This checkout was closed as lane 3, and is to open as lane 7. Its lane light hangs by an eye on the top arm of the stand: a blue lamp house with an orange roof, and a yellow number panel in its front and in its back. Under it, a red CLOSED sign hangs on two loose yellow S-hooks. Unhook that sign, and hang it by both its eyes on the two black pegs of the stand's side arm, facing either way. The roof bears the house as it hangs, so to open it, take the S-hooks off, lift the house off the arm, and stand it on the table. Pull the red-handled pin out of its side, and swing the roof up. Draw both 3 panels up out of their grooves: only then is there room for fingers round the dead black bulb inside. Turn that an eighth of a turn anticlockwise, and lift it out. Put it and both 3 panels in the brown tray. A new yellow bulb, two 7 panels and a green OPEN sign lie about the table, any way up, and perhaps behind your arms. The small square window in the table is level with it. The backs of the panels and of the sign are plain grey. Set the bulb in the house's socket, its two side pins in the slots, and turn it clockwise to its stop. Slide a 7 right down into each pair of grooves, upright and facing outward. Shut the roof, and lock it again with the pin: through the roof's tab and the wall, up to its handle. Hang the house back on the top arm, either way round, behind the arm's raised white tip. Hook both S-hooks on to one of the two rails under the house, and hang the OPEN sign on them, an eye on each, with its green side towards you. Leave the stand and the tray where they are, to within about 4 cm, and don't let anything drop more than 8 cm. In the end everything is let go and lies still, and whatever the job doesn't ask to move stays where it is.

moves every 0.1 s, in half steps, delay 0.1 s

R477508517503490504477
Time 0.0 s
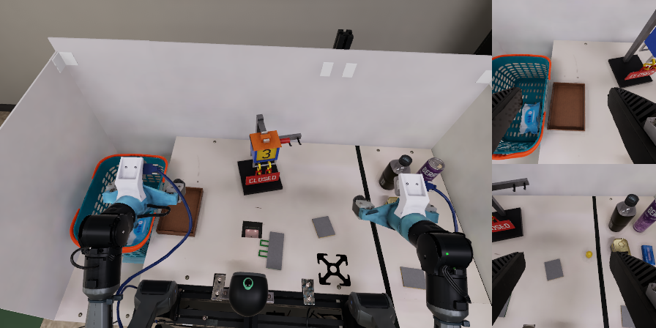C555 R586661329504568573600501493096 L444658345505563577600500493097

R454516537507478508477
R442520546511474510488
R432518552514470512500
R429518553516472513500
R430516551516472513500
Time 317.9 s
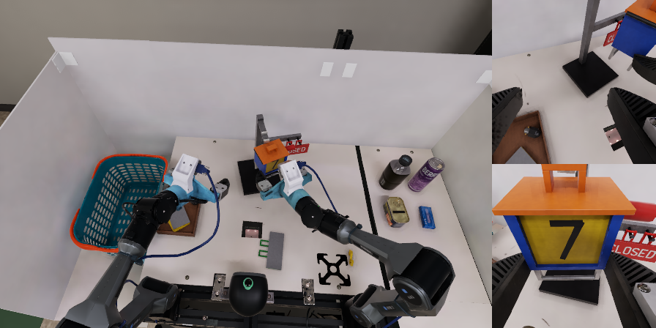C555 R523691375463537585592500540080 L475682364539556573589496455096

R494498499
R496498500
hold
hold
hold
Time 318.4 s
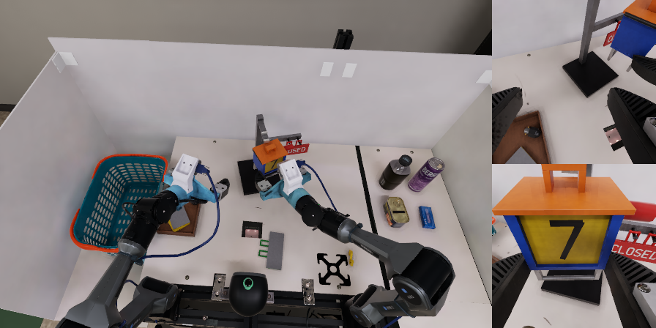C555 R522691375461538584591500541080 L475682364539556573589496455096

hold
R500498504
R500496509
R500496513
R501498516500502500490
R501500512
R501500507
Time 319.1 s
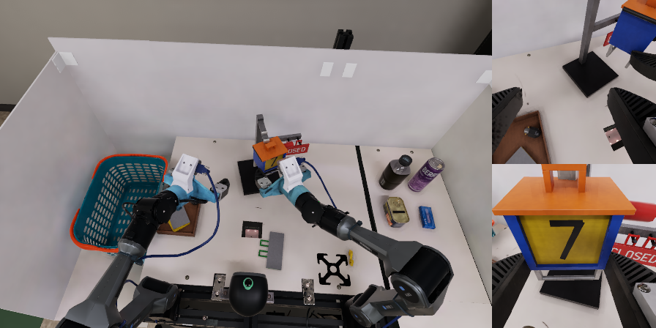C555 R522690377462537584591501541080 L475682364539556573589496455096

hold
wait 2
R500502509
R497500519
R498500521
R497500519
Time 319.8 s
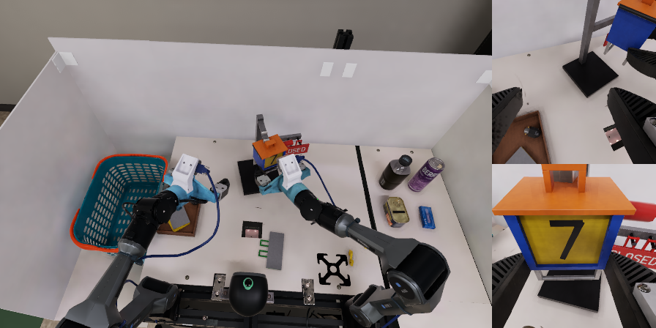C555 R522690379462537585591501541080 L475682364539556573589496455096

R494502511
R494502503
R491502500
R488502501
R487500500
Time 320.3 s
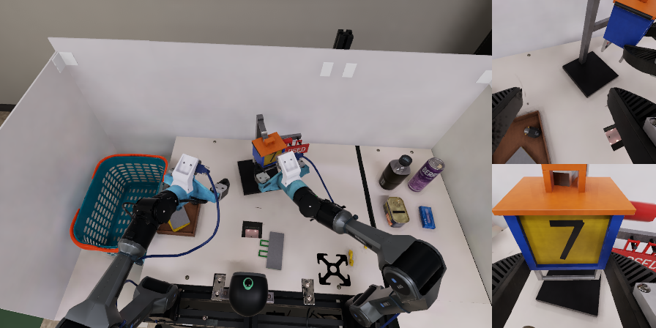C555 R522690381462537585591500540080 L475682364539556573589496455096

R487502500
R489500503500502500490
R490500506502506501490
R492498511502514501490
R493498512502522501490
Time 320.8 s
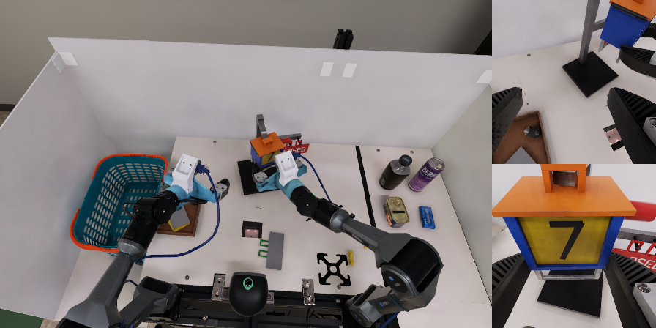C555 R520691382464538585592500539080 L475682364539556573589496455096

R495498509500518500490
R498500504500512500490
hold
hold
hold
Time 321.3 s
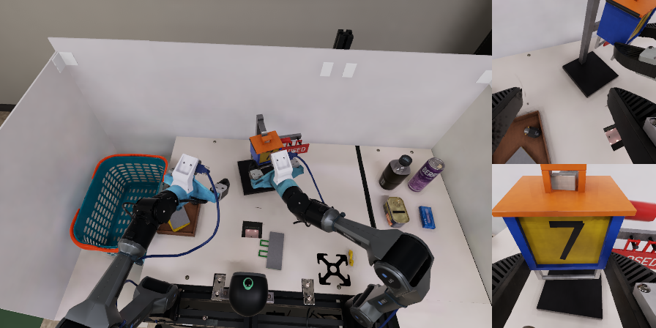C555 R519691383471537588595501531080 L475682364539556573589496455096

hold
R497500505498512499490
R494500511497524501490
R494498515497526501490
R496500516497522501490
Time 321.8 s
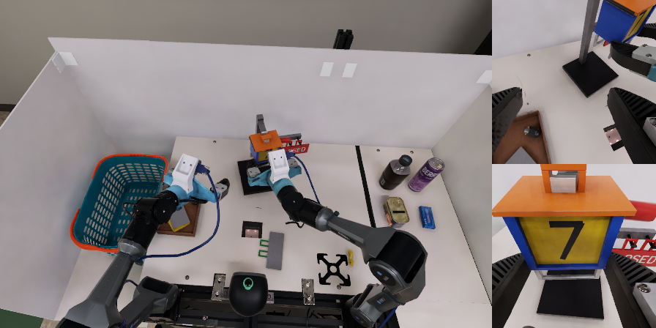C555 R519691385478538590597501523080 L475682364539556573589496455096

R497500510498512499490
R497504505498506499490
R498508504499504497490
R496514503
R497516501
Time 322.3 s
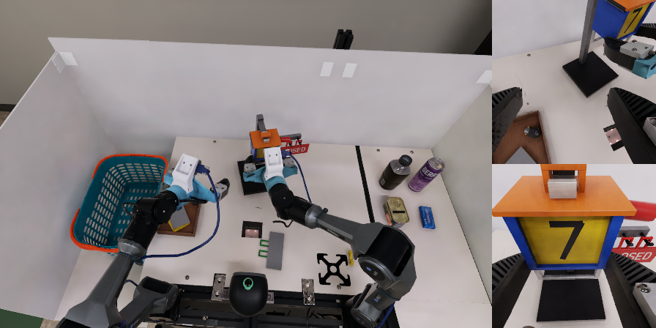C555 R518691387487539591599501514080 L475682364539556573589496455096

R496514500
R494510499
R496510498
R496508498
R496508498
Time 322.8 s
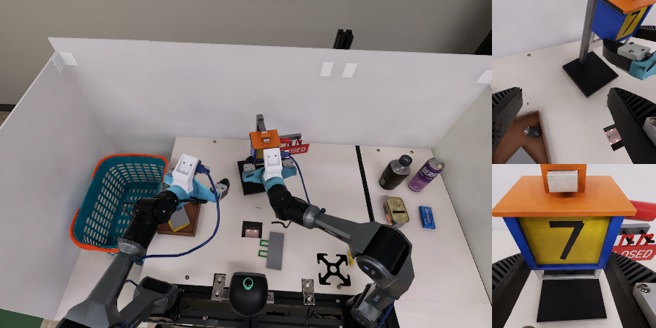C555 R518692387487539591599502513080 L475682364539556573589496455096

R496508498
R496508498
R496506498
R498504499
hold
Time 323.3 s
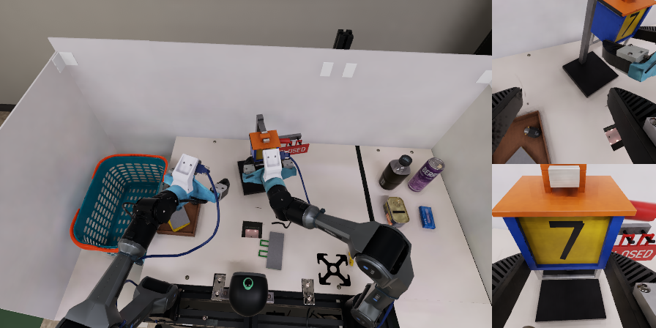C555 R518692387487538591599501514080 L475682364539556573589496455096

hold
R498502499499498502517
R498502499499498502517
R498502499499498502514
R501506498
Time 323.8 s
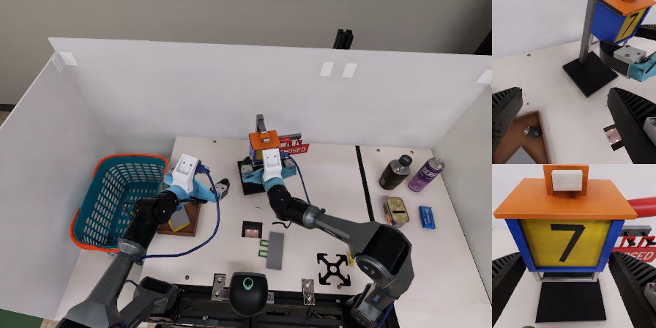C555 R517692387486538592599500515095 L475682364539556573589496455096

R501506498
R501506498
R501504498
R505498482
R506492467
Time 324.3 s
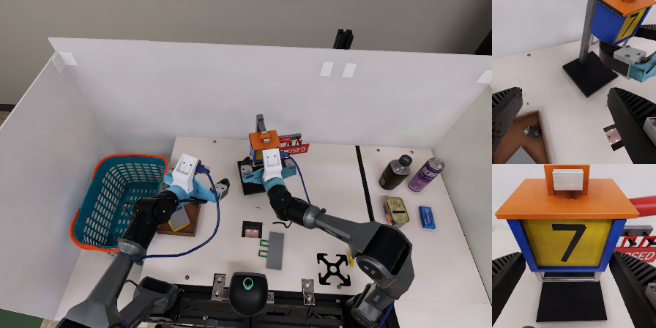C555 R517692387486538591599501515095 L475682364539556573589496455096

R505484455
R504482450
R512480452500500500460
R521480457502496501460
R544490460499486506460
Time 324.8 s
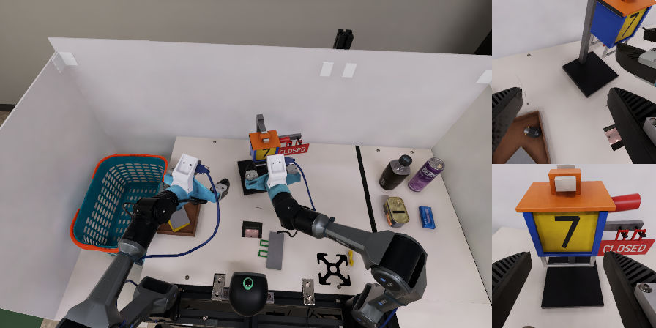C555 R520689378484538591599503516072 L475682364539556573589496455096

R560500459498476512460
R544504471498476512470
R537518465494478508487
R535530455489480503500
R540538446487480502500
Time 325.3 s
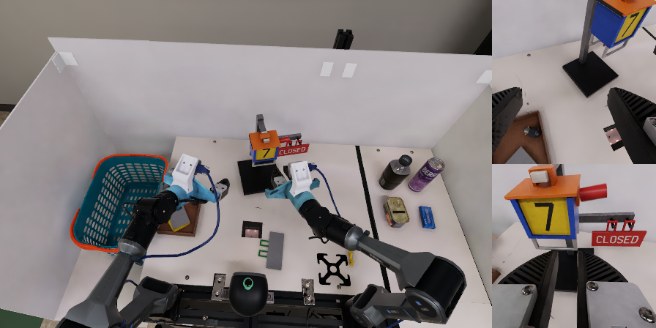C555 R530689370470539587595510528021 L475682364539556573589496455096

R543542453483480502500
R545542462479482500500
R553544469472486497500
R561546471470488493500
R542532479478492495500
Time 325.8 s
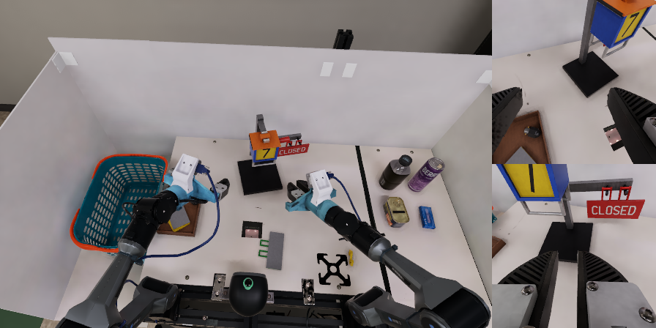C555 R541697362461551577592516536021 L475682364539556573589496455096

R548522496479496493500
R561512512478500491500
R577508520476502490500
R583512514474506489500
R584516508474506489500
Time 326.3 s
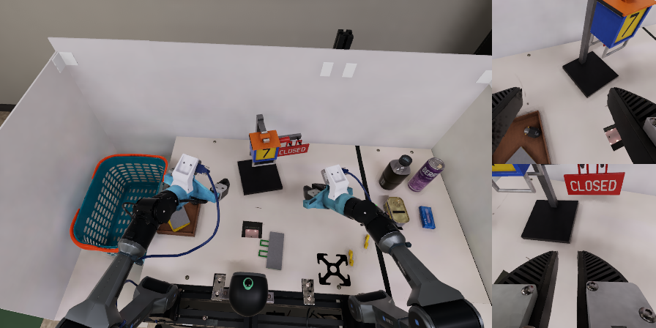C555 R555701362463565567592517534021 L475682364539556573589496455096

R582516503474508489500
R583516496473510490500
R583516489472510492500
R580514486472510492500
R577520477471512494500
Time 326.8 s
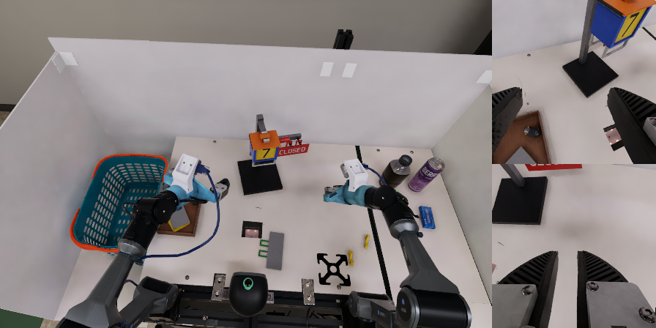C555 R573703360473578556596516525021 L475682364539556573589496455096

R576524472469516495500
R558522476475512496500
R554528470471516499500
R554534463469518499500
R539526473477514501500
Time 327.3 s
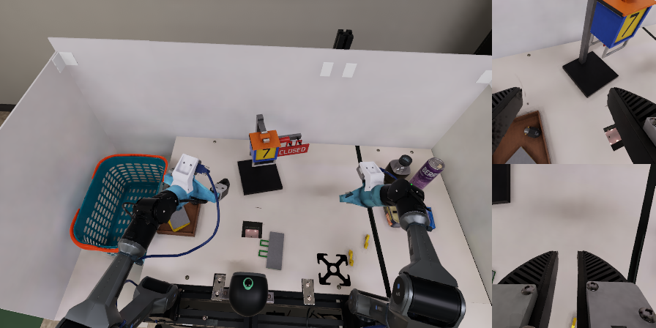C555 R587707354481589542598516512021 L475682364539556573589496455096

R542526468475516500500
R549524463471518499500
R544520469476516499500
R532530465473520499500
R520542461470522500500
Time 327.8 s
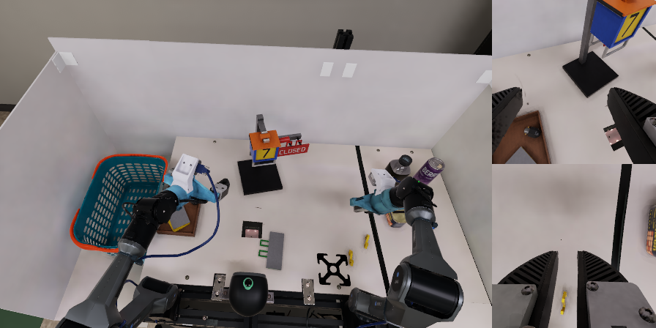C555 R596712346486595527599515497021 L475682364539556573589496455096

R516552452466526500500
R515556445462528498500
R510542460473518499500
R508534463476516499500
R505532464476514499500
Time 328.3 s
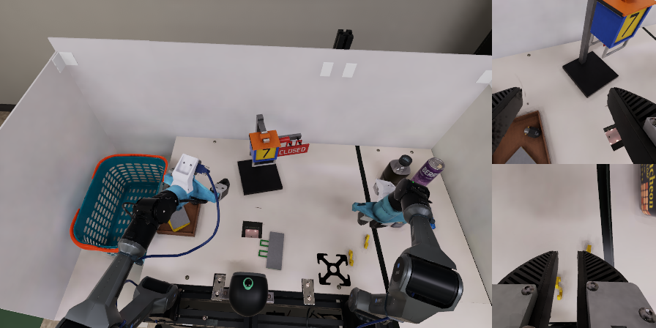C555 R600719337491599510597511477021 L475682364539556573589496455096

R506532463476516499500
R503526472480510499500
R501520476485508499500
R501518480485506499500
R500518479485506499500
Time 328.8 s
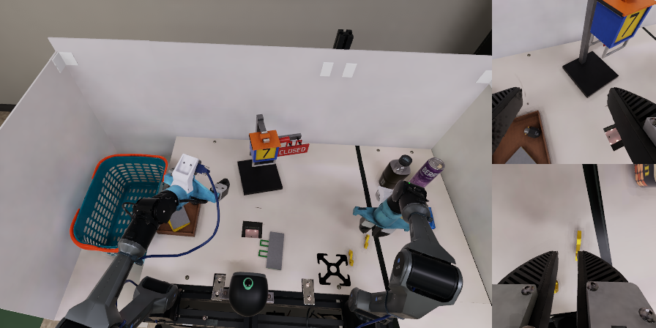C555 R602723331494600499594506467021 L475682364539556573589496455096

R500518479487506500500
R499516481487506500500
R499516481487506500500
R500516482488506498500
R499514486489504499500
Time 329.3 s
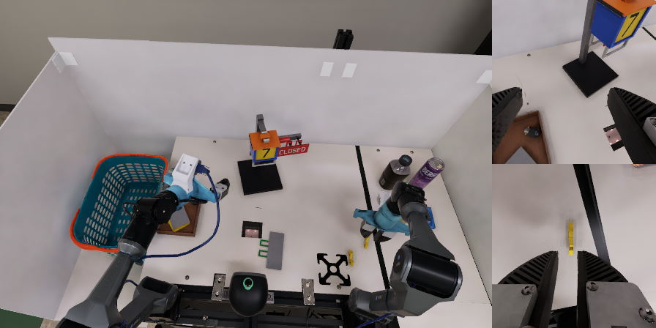C555 R603725328495600492592502462021 L475682364539556573589496455096

R496512491493500501500
R494510495
R493508496
R495508497
R494508499
R494506499
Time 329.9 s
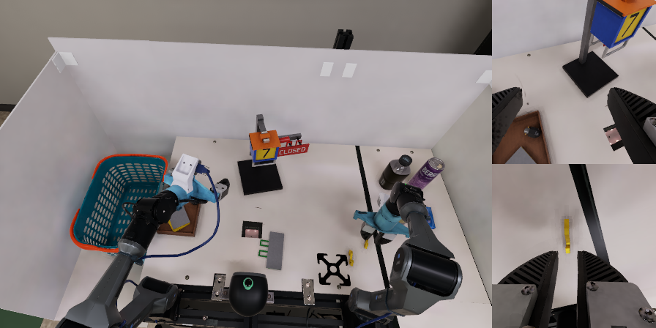C555 R603726326496599490592500460021 L475682364539556573589496455096

R496504498
hold
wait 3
R504512509491500504500
R508524515485498508500
R510526519485498508500
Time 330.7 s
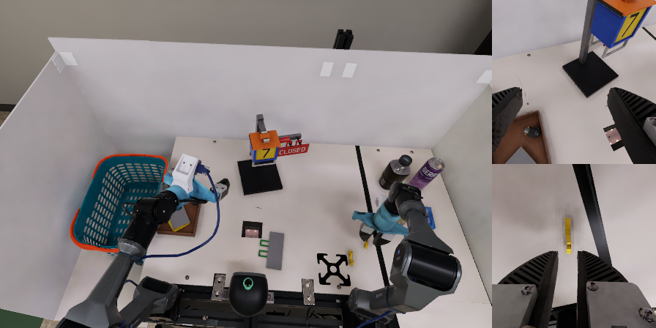C555 R602728326494599485592500461021 L475682364539556573589496455096

R505522512488498505500
R501516503494498503500
R499514497495500502500
R498512495496500503500
R499510497
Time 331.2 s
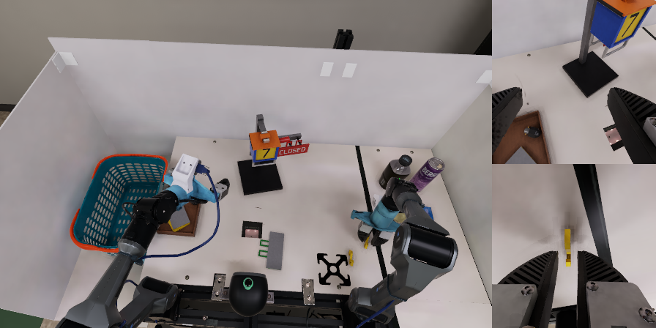C555 R603732327491597477592500462021 L475682364539556573589496455096

R499510497
R499512497
R498514499
R501512503
R502506505
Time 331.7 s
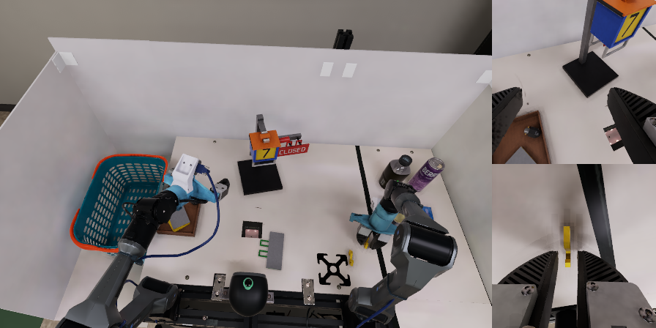C555 R602734325490596475592500462021 L475682364539556573589496455096

R503504508503500499479
R503502508503500499479
R503502508503500499492
R503502508503500499495
R503502506503500499495
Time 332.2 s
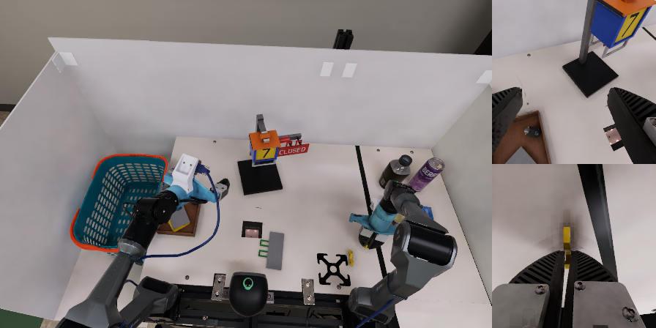C555 R602735325490596475592500462006 L475682364539556573589496455096

R503502506503500499495
R502502505
R500500504
R500500504
R503500504
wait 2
R500486504510498498495
R501472507519498494495
R498458512531494496495
R493448510536492501495
R491444513538488504495
R491442518541484504495
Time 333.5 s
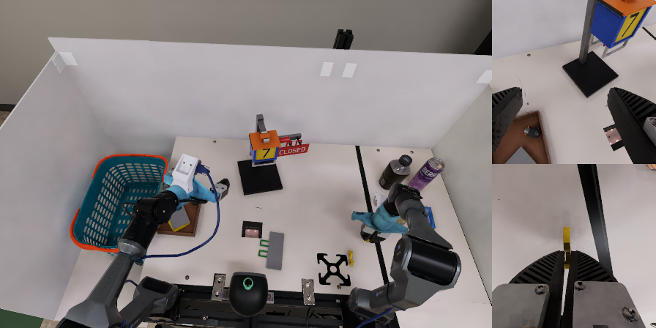C555 R602729329493599492594504466006 L475682364539556573589496455096

R484446526542482502495
R476450533542480502495
R465456540542480502495
R459458548542480502495
R445470553538482504495
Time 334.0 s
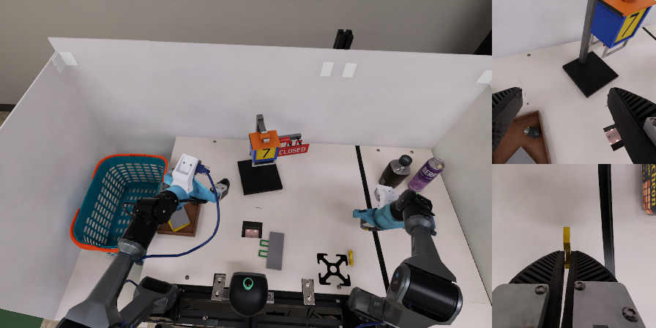C555 R599720336490597521597513482006 L475682364539556573589496455096

R434480556533482506495
R431486554530482507495
R427486552529484506495
R424484550528486508495
R420482548529486509495
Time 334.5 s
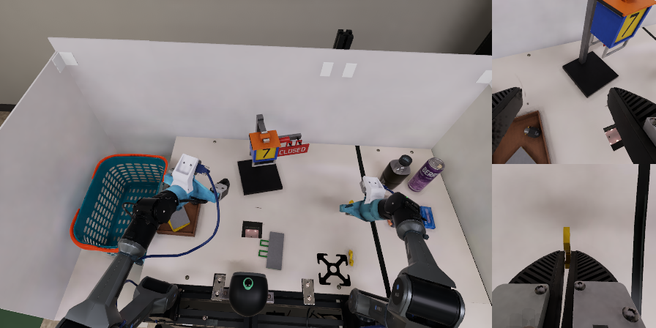C555 R587718348484590540598519498006 L475682364539556573589496455096

R445486532521492507495
R443486527521492507495
R433482528523492508495
R420480532528490508495
R440482523521494507495
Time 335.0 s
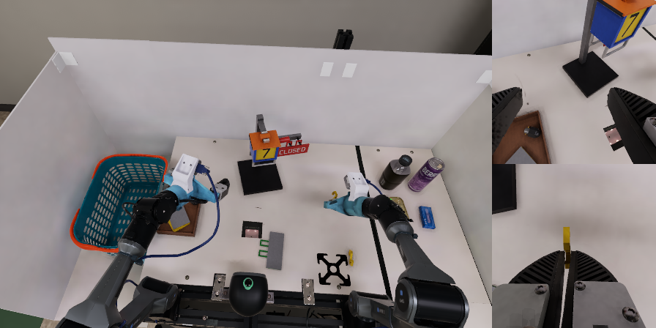C555 R574717356477582552597523508006 L475682364539556573589496455096

R441482518521496507495
R429480515524496506495
R416478517528496508495
R440480511521498507495
R442482512523500503495
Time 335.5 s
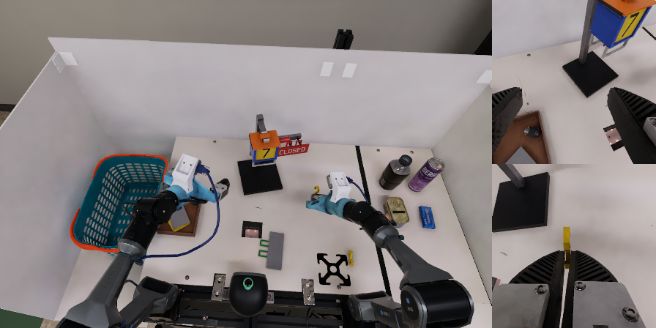C555 R559715361471572563596524516006 L475682364539556573589496455096

R432484514527504501495
R434488513526504498495
R436490509526510493495
R436492509526514489495
R434484517529514488495
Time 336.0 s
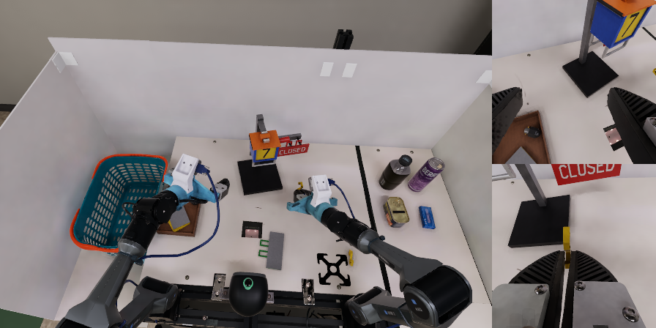C555 R545713364474560576597519518006 L475682364539556573589496455096

R434474526529512488495
R432462534532508490495
R424458528532506494495
R421458517533506497495
R422460511532504499495
